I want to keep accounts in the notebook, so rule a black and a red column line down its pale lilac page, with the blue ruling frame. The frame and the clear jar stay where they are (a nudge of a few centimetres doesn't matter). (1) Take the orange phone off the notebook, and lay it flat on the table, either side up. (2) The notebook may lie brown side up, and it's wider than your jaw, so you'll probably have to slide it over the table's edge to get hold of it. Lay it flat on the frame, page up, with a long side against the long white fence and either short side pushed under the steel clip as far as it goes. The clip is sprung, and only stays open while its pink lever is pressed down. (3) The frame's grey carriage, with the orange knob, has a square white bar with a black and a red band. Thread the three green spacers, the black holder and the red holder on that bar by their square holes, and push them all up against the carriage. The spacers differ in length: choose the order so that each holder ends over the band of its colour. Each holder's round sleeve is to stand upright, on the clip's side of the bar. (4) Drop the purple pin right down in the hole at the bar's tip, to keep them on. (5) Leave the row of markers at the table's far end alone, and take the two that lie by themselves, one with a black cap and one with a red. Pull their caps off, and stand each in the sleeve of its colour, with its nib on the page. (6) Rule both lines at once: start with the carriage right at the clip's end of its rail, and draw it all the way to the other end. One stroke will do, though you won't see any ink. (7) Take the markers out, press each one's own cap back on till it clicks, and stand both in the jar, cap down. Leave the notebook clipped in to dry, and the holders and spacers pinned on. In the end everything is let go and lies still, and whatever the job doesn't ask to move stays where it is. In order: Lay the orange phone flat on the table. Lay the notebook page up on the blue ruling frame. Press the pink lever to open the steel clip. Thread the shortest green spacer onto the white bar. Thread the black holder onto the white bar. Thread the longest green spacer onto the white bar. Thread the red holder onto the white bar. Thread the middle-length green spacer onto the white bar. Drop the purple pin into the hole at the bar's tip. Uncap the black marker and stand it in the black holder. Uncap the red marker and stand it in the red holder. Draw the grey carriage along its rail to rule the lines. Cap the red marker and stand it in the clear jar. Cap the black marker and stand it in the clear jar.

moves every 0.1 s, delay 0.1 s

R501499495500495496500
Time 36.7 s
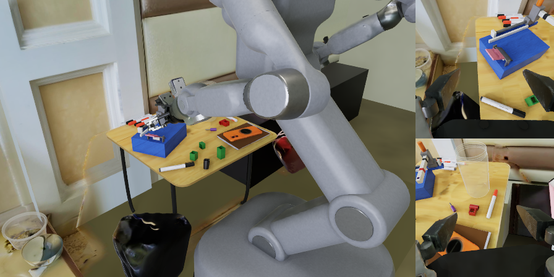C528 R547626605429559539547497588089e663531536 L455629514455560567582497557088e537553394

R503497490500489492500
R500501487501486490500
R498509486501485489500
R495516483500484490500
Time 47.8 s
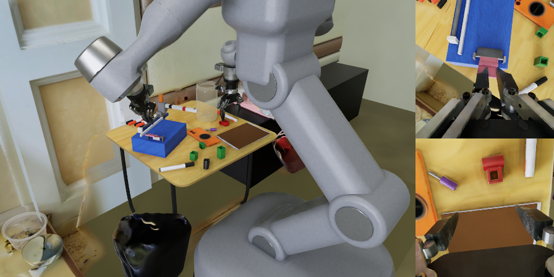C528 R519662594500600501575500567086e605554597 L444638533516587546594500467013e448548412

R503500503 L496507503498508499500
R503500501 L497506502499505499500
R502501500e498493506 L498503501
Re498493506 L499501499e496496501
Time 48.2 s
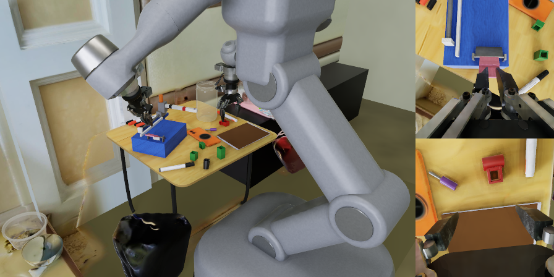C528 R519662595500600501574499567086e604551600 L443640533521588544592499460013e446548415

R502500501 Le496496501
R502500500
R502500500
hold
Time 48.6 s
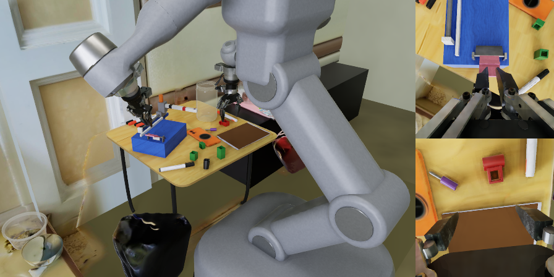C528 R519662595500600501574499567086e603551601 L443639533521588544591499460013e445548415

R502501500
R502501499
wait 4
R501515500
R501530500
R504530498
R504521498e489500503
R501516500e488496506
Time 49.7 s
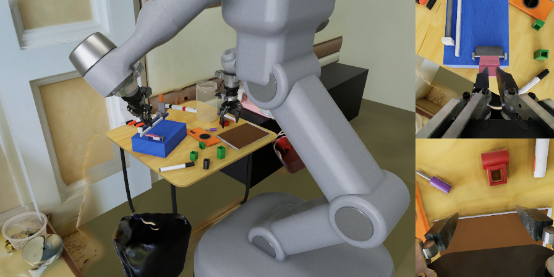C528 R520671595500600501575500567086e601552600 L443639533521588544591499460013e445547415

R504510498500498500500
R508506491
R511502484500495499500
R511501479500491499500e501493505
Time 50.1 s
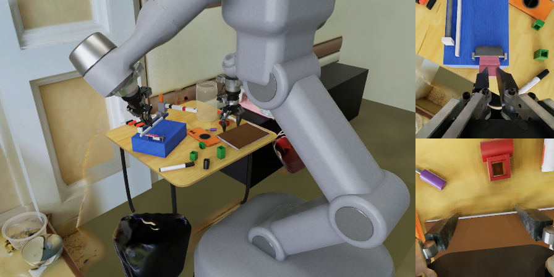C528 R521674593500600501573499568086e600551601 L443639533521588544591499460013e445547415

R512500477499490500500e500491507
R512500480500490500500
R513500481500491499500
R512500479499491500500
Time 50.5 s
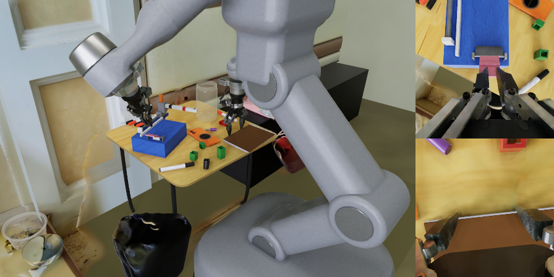C528 R526674585500600502564499577086e601549602 L443639533521588544591499460013e445547415

R515500479499490500500
R517501479499491499500e500491506
R511501486499495499500e497493506
R504499496
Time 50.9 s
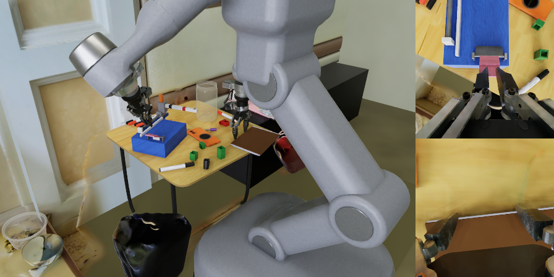C528 R531675577500600500553500585086e602547603 L443639533521588544591499460013e445547415

R497496503
R494493504
R495478503
R497463502e504479511
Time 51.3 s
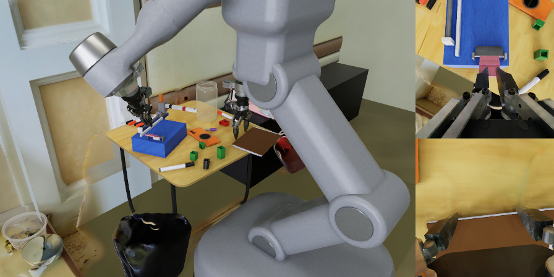C528 R531671578501600501554499584086e602545605 L443639533521588544591499460013e445547415

R496473501e502483509
R496489502
hold
hold
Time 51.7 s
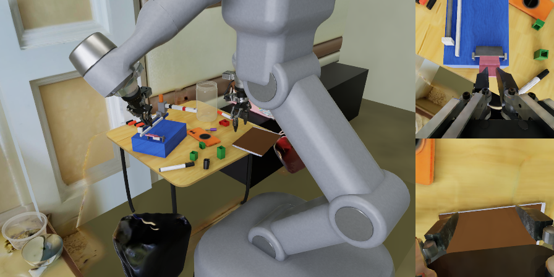C528 R530664578500600501553499585086e603540607 L443639533521588544591499460013e445547415

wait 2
R503494498504494503500
R506488495507489506500
R512490486507487507500
R515494484508486508500
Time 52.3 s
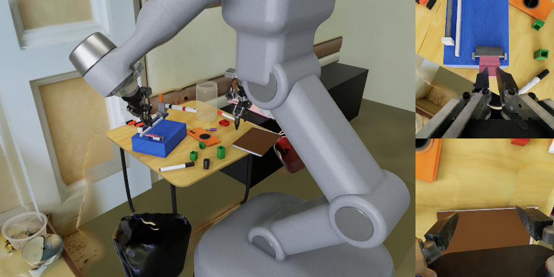C528 R531661578493599509544495589086e606539607 L443639533521588544591499460013e445547415

R519497481508486507500
R522498479508487506500e511496497
R523500478510487505494e509500496
R525501478510487504494
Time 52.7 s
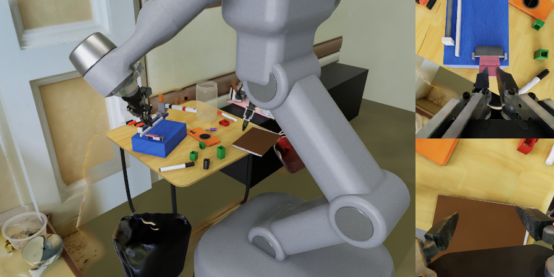C528 R537659573477595523525483595085e613537605 L443639533521588544591499460013e445547415

R526502475510487504491
R527503477511487504494
R528505474511488504491
R528506474511488504494
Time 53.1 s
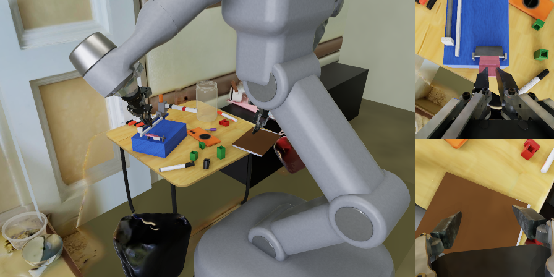C528 R545659566464587534510467594075e615541602 L443639533521588544591499460013e445547415

R529508475512488502491
R530508476513489502494e509524478
R527508476514489502491e513526474
R531510477514490501494
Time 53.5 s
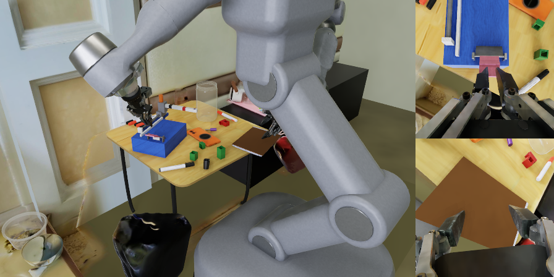C528 R553660558454578543499451587067e617548596 L443639533521588544591499460013e445547415

R526509478514490502491
R526509478515490501494
R524510479516490501491e519522462
R522510480516490501494e532516454
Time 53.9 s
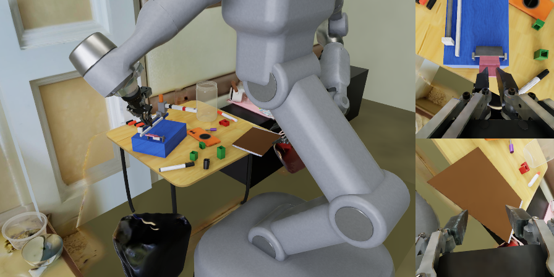C528 R562662550442563552489431571057e621559583 L443639533521588544591499460013e445547415

R526511486517493500493
R523510488516494500500
R516508492510497499500e523503464
R514507495510498499500e520502465
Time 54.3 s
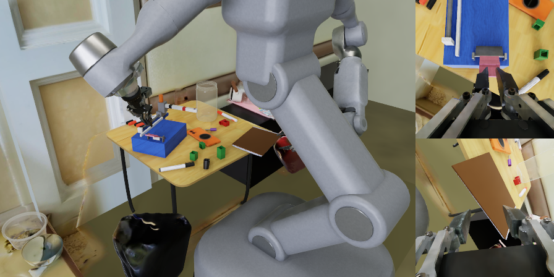C528 R568665545436551557485418556051e630563568 L443639533521588544591499460013e445547415

R511505496512497500500
R513507494512497499500
R510507495512497499500
R509507497513497499500
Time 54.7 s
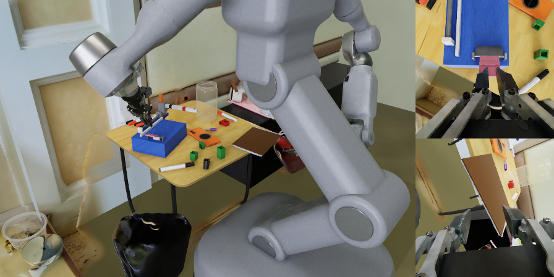C528 R571667543432540561483410539050e636565553 L443639533521588544591499460013e445547415

R509507499512498499500
R509508501515498498500
R506508501518497498500
R509508503511500498500
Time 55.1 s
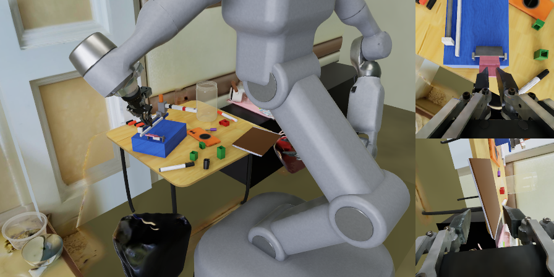C528 R571668542427525563482403518050e638567539 L443639533521588544591499460013e445547415

R511507505503502497500
R505502502
hold
hold
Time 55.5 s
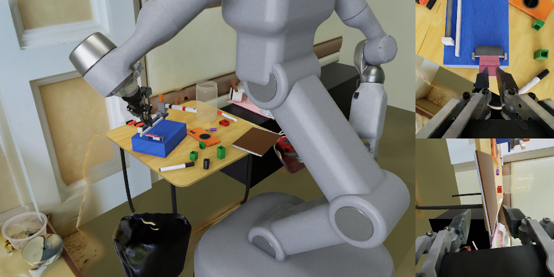C528 R573670543429525565481403516050e638567532 L443639533521588544591499460013e445547415

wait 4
R489505509
R480509518
R480505519
R483504516e498501494
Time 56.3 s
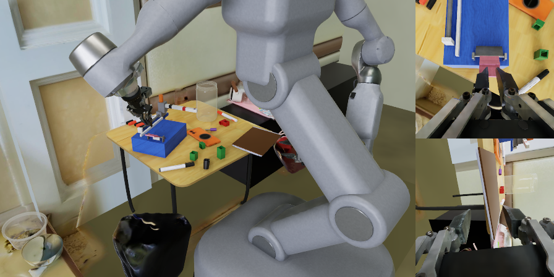C528 R568672548429526565480403516050e636568533 L443639533521588544591499460013e445547415

R486505513e500500490
R490504516
R494502509
R492501507
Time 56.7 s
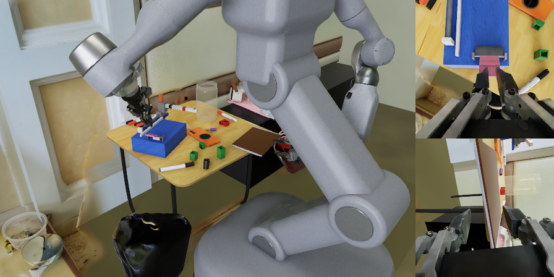C528 R565674552429526565480403516050e636569532 L443639533521588544591499460013e445547415

R492502507e498501492
R491502507e499501490
R496502507
R496502505
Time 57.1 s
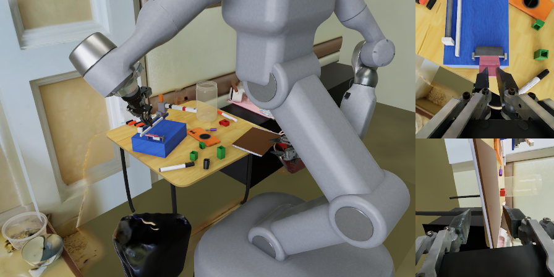C528 R561674554429525565480403516050e636569530 L443639533521588544591499460013e445547415

R494502505
R493501506
R494500504e498501493
R497500502500500501460e499500492
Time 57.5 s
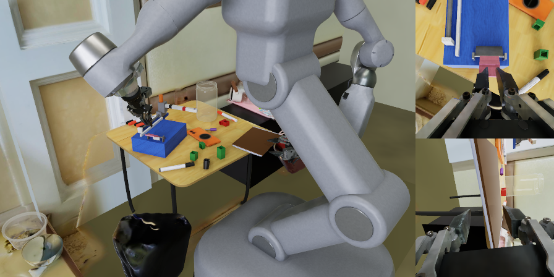C528 R559675556428525565480403515050e635569530 L443639533521588544591499460013e445547415

R501501502500502501460
R501501500500500500460
R500501499500500500478
R500501500500500500486
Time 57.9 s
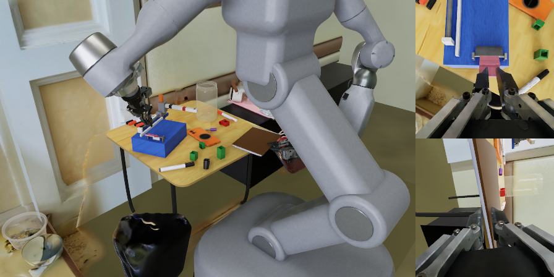C528 R559675556429525566481403515015e635569528 L443639533521588544591499460013e445547415

R500501500500500500486
R500501500500500500486
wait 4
R500489500
R500477500
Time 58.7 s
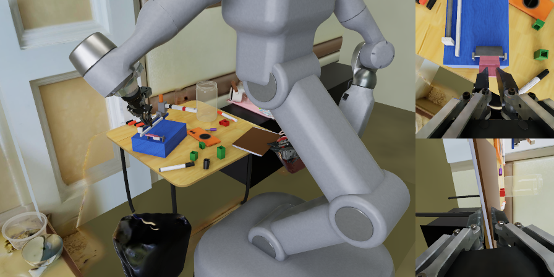C528 R559675556429525566480403515015e636569529 L443639533521588544591499460013e445547415

R500469499
R501468499499500501487
R501468499499500501489e524476498
R501468499500500500490e522476495
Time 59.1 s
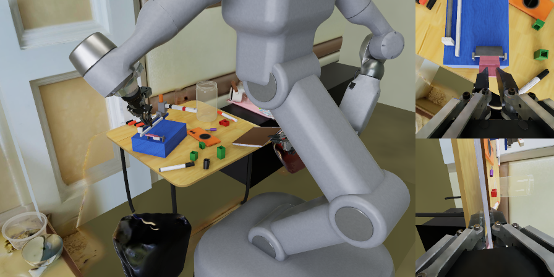C528 R559663556428526564480403516011e645560532 L443639533521588544591499460013e445547415

R499457503499502502490
R494446504497501505490
R490451503492501511490
R489462503488501514490e515478506
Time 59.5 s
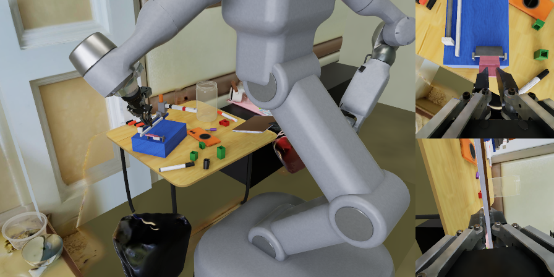C528 R558647557428525564487404523011e653551534 L443639533521588544591499460013e445547415

R488469504487501515490e511482505
R489470506487502515490
R487472506486502514490
R484473506486501514490
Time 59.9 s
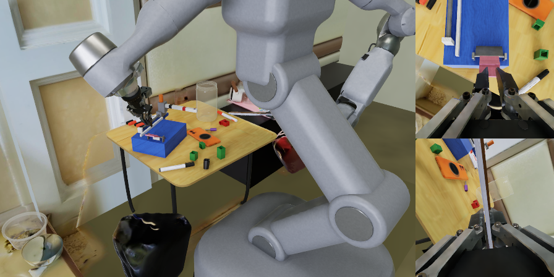C528 R553637558424523561506410543011e657544538 L443639533521588544591499460013e445547415

R483474506486501515490
R483476506486501514490
R482479505486501514490
R482479506486501514490
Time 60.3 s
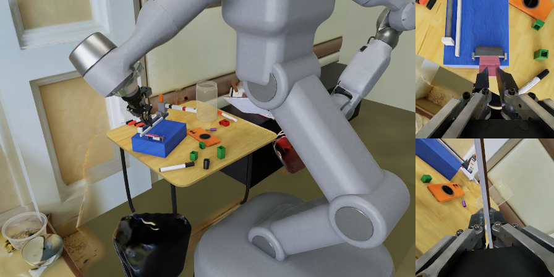C528 R548630559421522558522422559011e658542542 L443639533521588544591499460013e445547415

R481481506486500513490
R480482506486500514490
R480484506486501514490
R481486505485500513490
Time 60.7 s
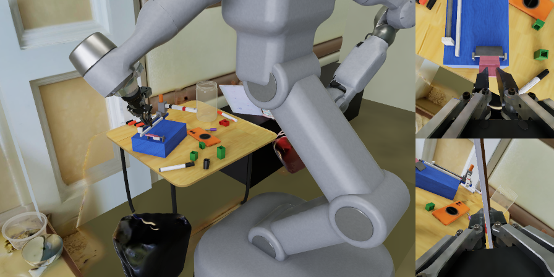C528 R541624561418519554535442574011e657541546 L443639533521588544591499460013e445547415

R481487503485500513490
R481488503485500513490e498503504
R481490502485500512490
R482491503485500512490
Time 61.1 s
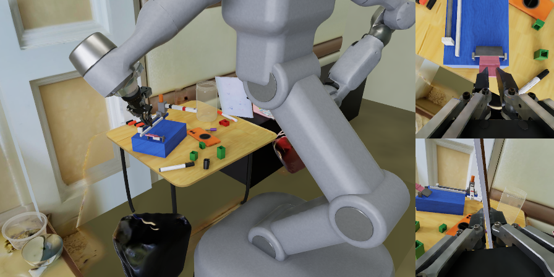C528 R533621562415517550544471585011e656542549 L443639533521588544591499460013e445547415

R482492502484500512490
R483494501484499512490
R483495500484499512490
R485498500485499511490
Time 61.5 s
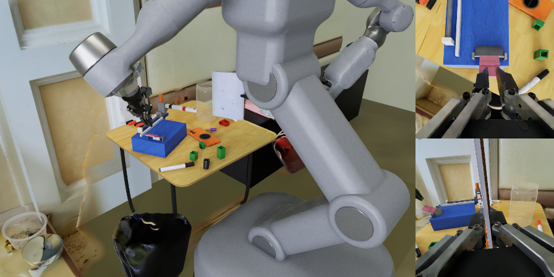C528 R528619562413515547547497588011e654545551 L443639533521588544591499460013e445547415

R486501498485499511490
R487502497484498511490
R489504500483500510490
R495506504483502509490
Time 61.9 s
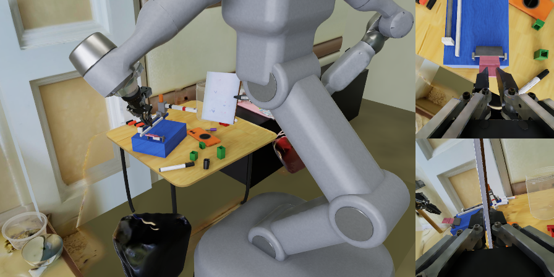C528 R522620560409512540542526587011e653548545 L443639533521588544591499460013e445547415

R493507502484500509490e495510477
R492507500484499509490e493511488
R492510499483499509490
R491511498483499509490
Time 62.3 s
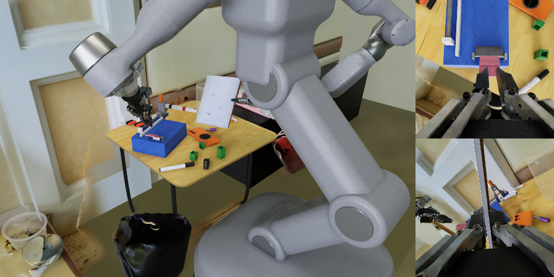C528 R519623560408509537536553577011e652552534 L443639533521588544591499460013e445547415

R491513495484498508490e490514487
R491514494484497508490e489514477
R494515499482499508490
R495517500483499507490
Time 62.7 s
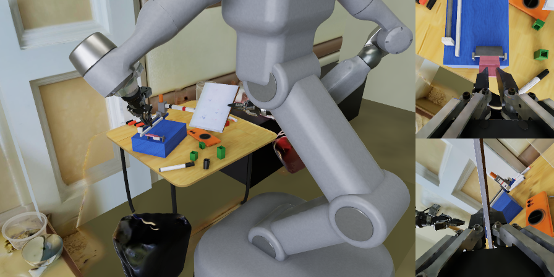C528 R516629558405507532525577558011e647558531 L443639533521588544591499460013e445547415

R493518498483498507490e485515488
R493519496482497507490e484516489
R495520500482499507490
R495521500483498507490
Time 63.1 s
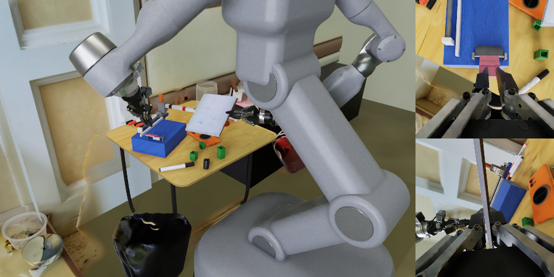C528 R514636557404505528516591539011e642563528 L443639533521588544591499460013e445547415

R494523499482497507490
R494525499482497506490
R493526501482497506490
R492526501482497506490
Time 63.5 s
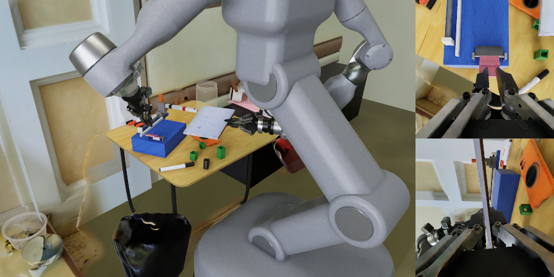C528 R513647557403501523504599510011e633571530 L443639533521588544591499460013e445547415

R480516507490498503490
R469506512
R470497511
R470497511
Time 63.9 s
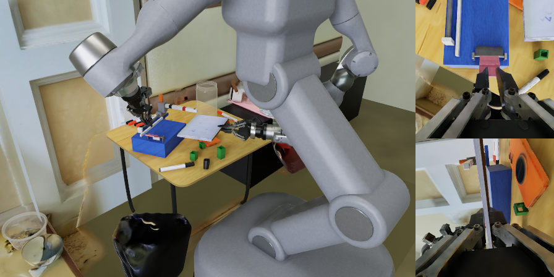C528 R505651561402501521502600501011e625576532 L443639533521588544591499460013e445547415

R468499511
R471497510
R471497510
R471501510
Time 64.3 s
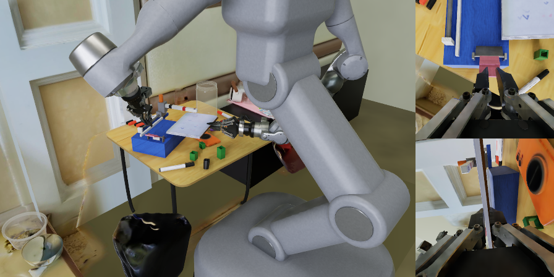C528 R495652565402501521502600501011e619579534 L443639533521588544591499460013e445547415

R471499510
R482498506
R487499504
R487501503
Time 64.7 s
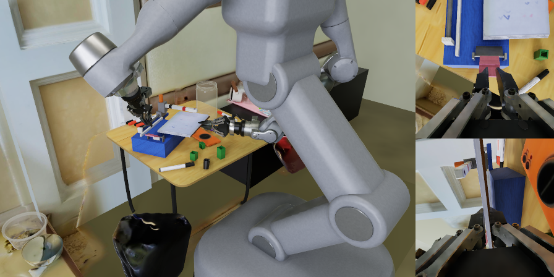C528 R486652568402501521501600502011e612582536 L443639533521588544591499460013e445547415

R485499504
R487498504e492502510
R490499503e494501510
R491499501
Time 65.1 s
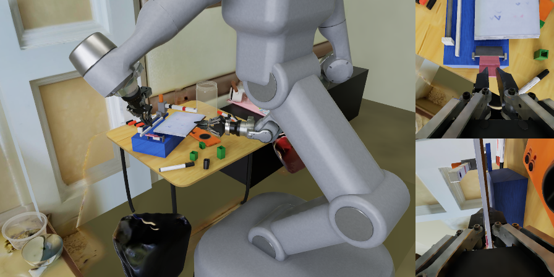C528 R481652570402501521501600501011e609583538 L443639533521588544591499460013e445547415

R492500502
R492499503
R491499503
R494498501
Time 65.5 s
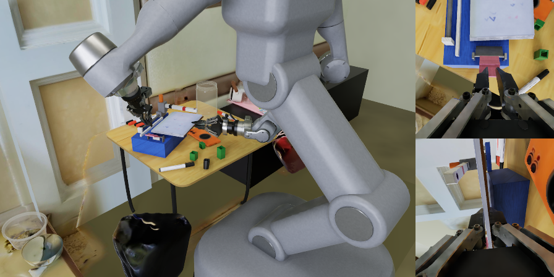C528 R479653571402501521501600502011e607584539 L443639533521588544591499460013e445547415

R496498500
R498498499e501499506
R498498499e501499506
R499498498
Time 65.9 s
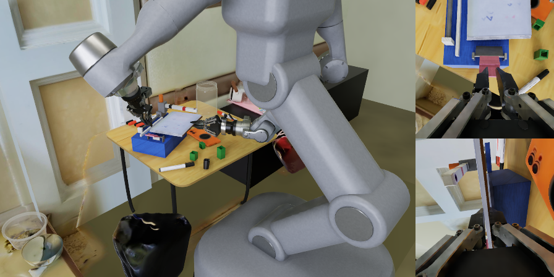C528 R478653571402501521501600501011e606584540 L443639533521588544591499460013e445547415

R499498500
R499498500
R499498501
R499498500
R499498500
R499498500
R499498500
R499498500
R499498500
R497501502 L500509500
R494505503 L500517500
R493507504500501500490 L501523499
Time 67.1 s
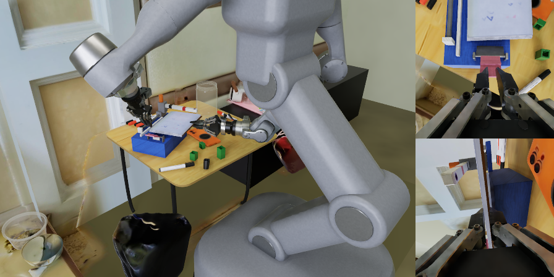C528 R477653572402500521501600502011e605584541 L443642533520587544591499459013e445548416

R493507502 L501523498
R494505502 L500521497
R494503502 L499518497
R496501500 L499511498
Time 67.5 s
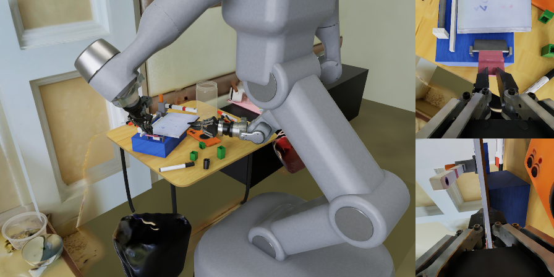C528 R474655573402500522501600502011e601585542 L443649533521587544591499459013e447551417

R497501500e498499508 L499511496
R496501500e498499509 L499512496
R495501500 L500513495
R496501501 L500512496
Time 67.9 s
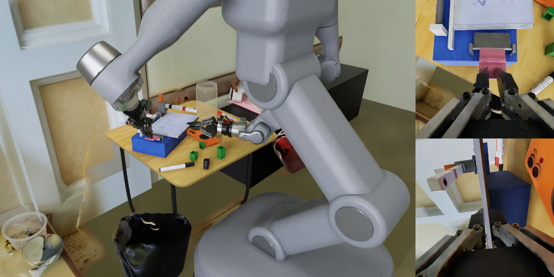C528 R474655573402500522501600502011e601585543 L442652533521587544591499459013e447552418

R496500502 L500511496
R496500501 L501512497
R496500501 L501511497
R496500501 L501508497e497498502
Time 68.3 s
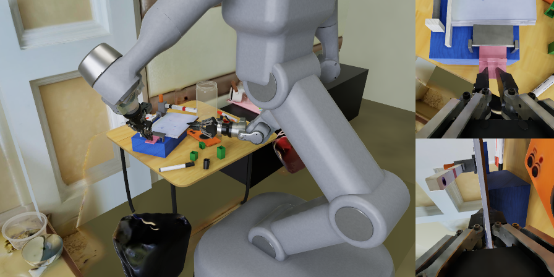C528 R474655573402500522501600502011e600585544 L442655533521587544591499460013e447553419

R496500502e499499506 L501505497e497497501
R496500502e499499506 L501504496
R496499501 L501504497
R496499502 L501504497
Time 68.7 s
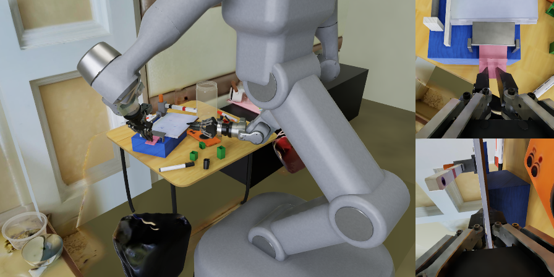C528 R474655573402500522501600501011e600585545 L442655533521587544591499460012e447553419

R497499502 L501504497
R497499502 L500504496
R496499502 L501504496
R496500501 L501503497
R497500502 L501503497
R497499502 L501503497
R496499502 L501503497
R496499502 L501502498
R497499502 L501502498
R497499502
R496499501
R495500498
R494499494
R492499490
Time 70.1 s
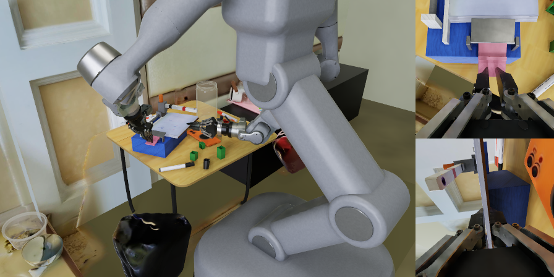C528 R474655573402500522501600502011e600585545 L442656532521587544591499460012e447553419

R491499487
R490499484
R489500481
R490500481
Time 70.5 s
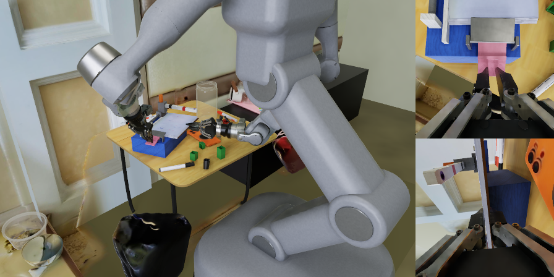C528 R472655570403500523501600502011e600585543 L442656532521588544591499460012e447553419

R493500484e497500501
R496500490e499500504
R496500490
R497500492
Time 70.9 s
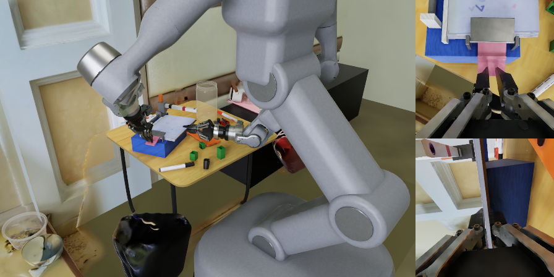C528 R470655566402501522501600502011e599585543 L442656532521588544591499460012e447553419

R497500493
R497500494
R498500495
R499500496
